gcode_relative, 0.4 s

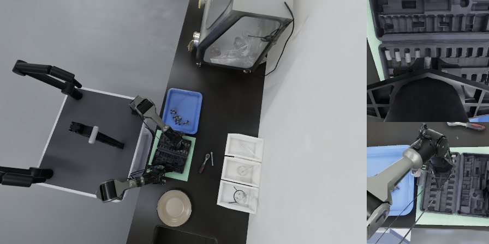R 267 -75 30, 3 35 -94, 100 5 5, 0. L 334 58 45, 1 -9 -100, -99 10 -2, 11. Camera 400 -88 1337, -4 25 -97, 98 20 1

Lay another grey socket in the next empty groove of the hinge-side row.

T2 G91 G1 X0.0 Y-0.2 Z-0.1 A-0.1 B0.1 C0.0 S4.6
